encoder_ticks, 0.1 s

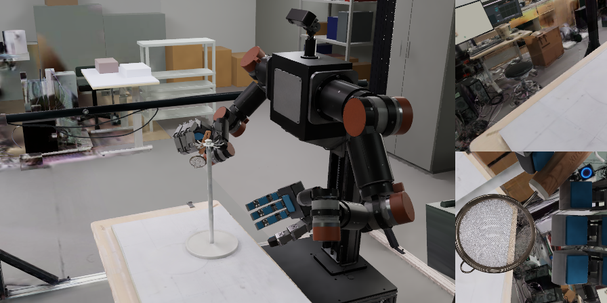R joints 132 -81 -6 65 -96 -76 -9, 422 -69 356, 26 74 -62, -96 10 -28, 12, tips -100 -69 134, -91 -99 127, -58 -103 113, -35 -121 112. L joints -94 -52 -124 90 -102 -130 -26, 392 484 285, 94 0 -35, 0 -100 2, 145, tips -104 35 147, -157 205 127, -127 221 126, -95 235 127. Camera 949 1676 1015, -32 -88 -34, -94 34 0
3555,1130,1979,2782,959,1188,1951,12,-100,-69,134,-91,-99,127,-58,-103,113,-35,-121,112,980,1460,638,3077,891,571,1752,145,-104,35,147,-157,205,127,-127,221,126,-95,235,127

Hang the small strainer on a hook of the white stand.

3555,1119,1977,2767,960,1187,1954,12,-99,-69,134,-91,-99,128,-58,-103,113,-35,-121,111,980,1460,638,3077,891,571,1752,144,-104,35,147,-157,205,127,-127,221,126,-95,235,127
